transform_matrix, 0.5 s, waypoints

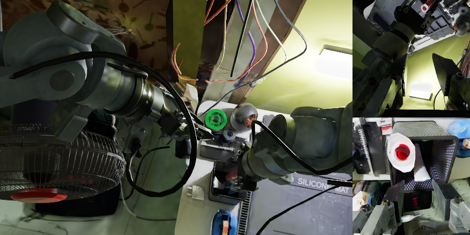R 296 -5 113, -7 31 -95, -99 -13 3, 37. L 312 62 341, 11 -63 -77, 66 62 -42, 31. Camera 102 56 974, 33 8 -94, 24 -97 0
right matrix: 0.110 -0.991 -0.072 0.296 -0.941 -0.127 0.314 -0.005 -0.321 0.033 -0.947 0.113; gripper: 0.037
left matrix: -0.739 0.665 0.109 0.312 0.465 0.621 -0.632 0.062 -0.487 -0.416 -0.768 0.341; gripper: 0.031

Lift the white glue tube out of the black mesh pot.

right matrix: 0.117 -0.990 -0.075 0.287 -0.940 -0.134 0.312 0.006 -0.319 0.034 -0.947 0.078; gripper: 0.036
left matrix: -0.740 0.664 0.108 0.312 0.463 0.619 -0.635 0.061 -0.489 -0.419 -0.765 0.341; gripper: 0.030
